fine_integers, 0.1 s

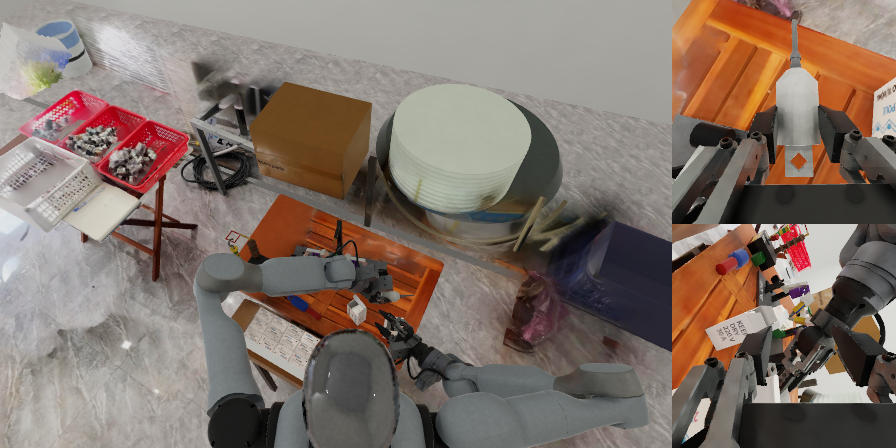R 361 -92 155, 69 70 -17, 39 -16 91, 54. L 475 -135 68, 11 -58 -80, -99 -5 -10, 34. Camera -110 4 1338, 57 3 -82, 3 -100 -2
36083,-9159,15491,12394,18638,18477,5376,47510,-13451,6827,19177,-18814,7279,3383

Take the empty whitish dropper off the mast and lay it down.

36091,-9148,15507,12385,18641,18465,5424,47628,-13872,5906,19128,-18811,6911,0
